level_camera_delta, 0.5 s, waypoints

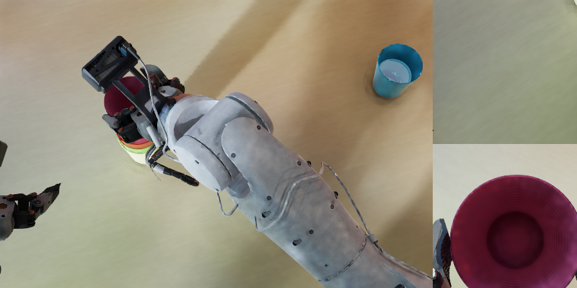R -128 834 385, -57 63 52, 67 0 75, 83. L -284 863 272, 18 64 74, 97 0 -24, 102. Camera 1037, 0 94 35, 100 0 0

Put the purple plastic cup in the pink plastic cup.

R501539499499500499485 L500500500500500500501
